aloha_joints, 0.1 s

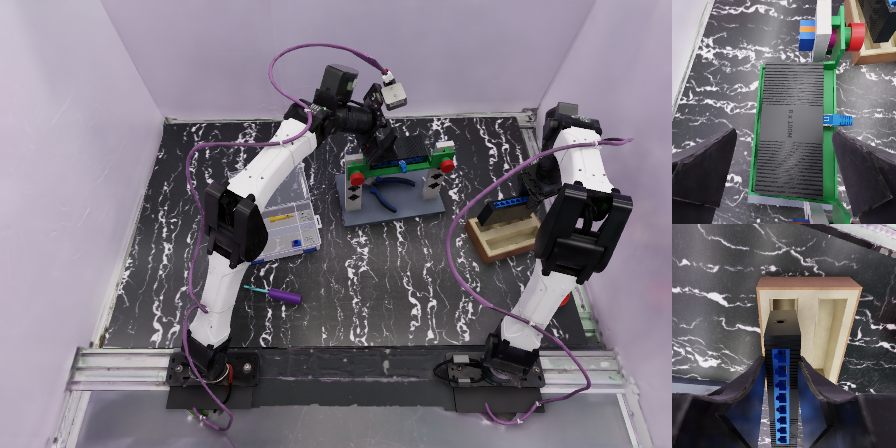R joints -17 112 97 -66 12 55, 371 -425 116, 8 -26 -96, -95 -31 0, 27. L joints -32 131 132 -37 36 28, 461 -87 233, 24 -86 -46, -97 -23 -7, 86. Camera -186 13 939, 51 2 -86, 1 -100 -2
[-0.563, 2.284, 2.310, -0.639, 0.635, 0.486, 0.99, -0.292, 1.954, 1.697, -1.160, 0.214, 0.955, 0.31]

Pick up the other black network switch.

[-0.581, 2.324, 2.370, -0.733, 0.587, 0.521, 1.00, -0.296, 1.958, 1.658, -1.116, 0.218, 0.961, 0.16]
